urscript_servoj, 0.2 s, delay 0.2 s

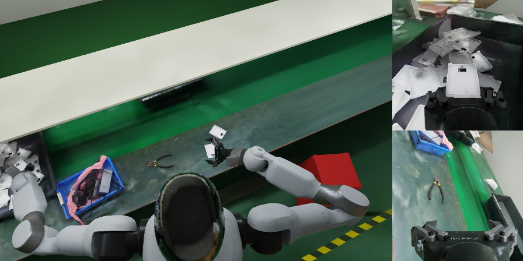R joints -29 20 -29 127 9 -15 -25, 420 -77 219, 48 67 -57, 77 0 64, 101. L joints 63 -23 -17 -42 -85 18 -10, 440 918 55, 50 59 -64, 76 -65 0, 67. Camera -89 -10 1281, 51 -3 -86, -6 -100 0
servoj([-0.5137, 0.3419, -0.5074, 2.2142, 0.1500, -0.2692, -0.4434]) # right
rq_move(2) # right
servoj([1.0925, -0.4094, -0.3033, -0.7371, -1.4876, 0.3167, -0.1771]) # left
rq_move(86) # left

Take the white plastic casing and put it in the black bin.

rq_move(1) # right
servoj([1.0914, -0.4116, -0.3029, -0.7358, -1.4851, 0.3159, -0.1767]) # left
rq_move(0) # left
